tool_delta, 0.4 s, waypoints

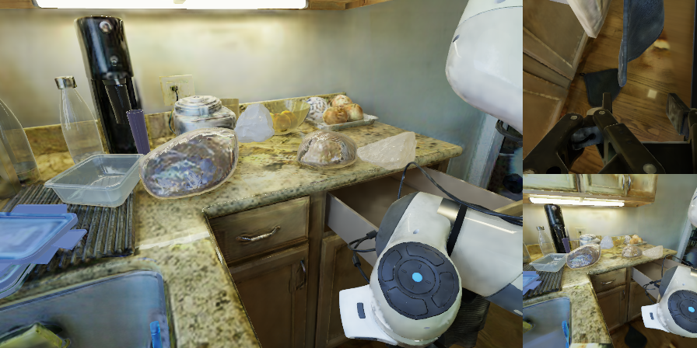R 241 500 355, 30 84 45, 65 17 -75, 54. Camera 334, -2 42 91, 100 4 0

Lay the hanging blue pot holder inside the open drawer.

R504490600503504500499
